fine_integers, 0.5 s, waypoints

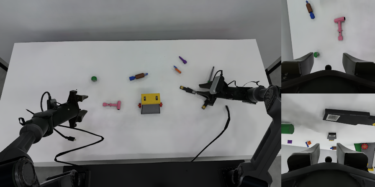R 411 -241 40, 36 77 -52, -91 42 -1, 32. L 296 286 170, 55 -32 -78, -79 11 -60, 58. Camera 20 38 954, 38 2 -93, -1 -100 -2
41096,-24076,4014,-11872,18378,6530,3232,29646,28614,16970,-17172,21497,-9115,5785

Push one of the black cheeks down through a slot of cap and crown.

40551,-23479,3978,-11727,18279,6917,3306,29655,28631,16937,-17186,21488,-9260,5854
